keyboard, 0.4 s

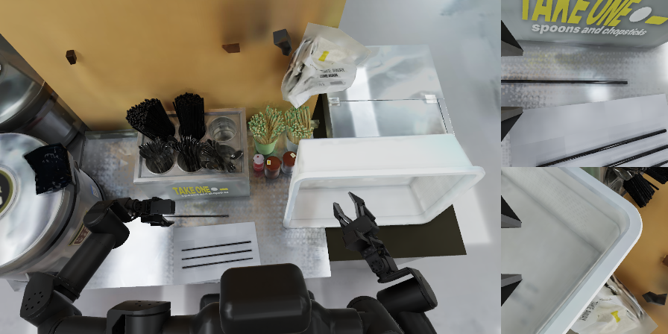R 264 975 288, -32 24 92, 71 -57 40, 47. L -310 1203 310, 42 90 13, 1 13 -99, 52. Camera 1297, -1 93 38, 100 2 0

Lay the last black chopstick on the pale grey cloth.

R> d56 r36 s17 i8 e8 l6
